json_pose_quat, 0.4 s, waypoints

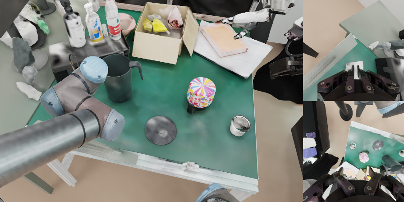R 381 -367 434, 48 0 -88, -2 100 -1, 87. L 498 274 130, 21 44 -87, 87 33 37, 12. Camera -3 -7 858, 58 -2 -82, -1 -100 1
{"right": {"position": [0.381, -0.367, 0.434], "rotation": [0.249, -0.010, 0.968, -0.001], "gripper": 0.087}, "left": {"position": [0.498, 0.274, 0.130], "rotation": [0.029, -0.523, -0.815, -0.249], "gripper": 0.012}}

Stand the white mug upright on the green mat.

{"left": {"position": [0.505, 0.273, 0.127], "rotation": [0.155, -0.602, -0.701, -0.350], "gripper": 0.000}}
